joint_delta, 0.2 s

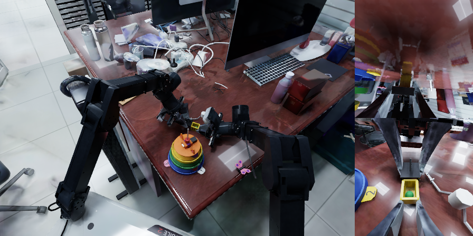R joints 21 138 97 -11 -56 -49, 456 26 11, 2 90 -44, 100 0 3, 21. L joints -14 132 111 -58 35 -108, 454 88 32, -1 -60 -80, 100 3 -3, 33. Camera -43 -61 654, 61 24 -75, 36 -93 0

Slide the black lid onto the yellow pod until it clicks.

R502499497498516499479 L497501500504500493468
